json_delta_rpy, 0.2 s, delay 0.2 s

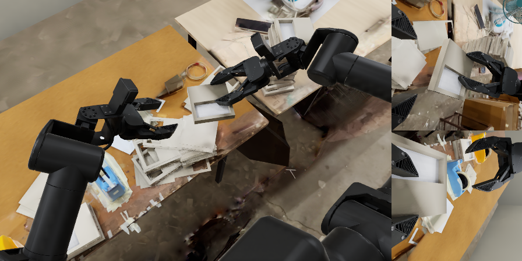R 506 -288 237, 39 76 -52, 89 -45 1, 60. L 513 -123 254, -6 -84 -55, -100 7 1, 84. Camera 127 78 948, 38 -29 -88, -61 -79 0

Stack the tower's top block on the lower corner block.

{"right": {"position": {"x": 0.4, "y": 32.5, "z": -8.0}, "rotation": {"roll": 0.2, "pitch": -0.1, "yaw": 8.1}, "grip": 0.18}, "left": {"position": {"x": 0.2, "y": 1.0, "z": 0.1}, "rotation": {"roll": 0.0, "pitch": 0.1, "yaw": 0.2}, "grip": 0.78}}
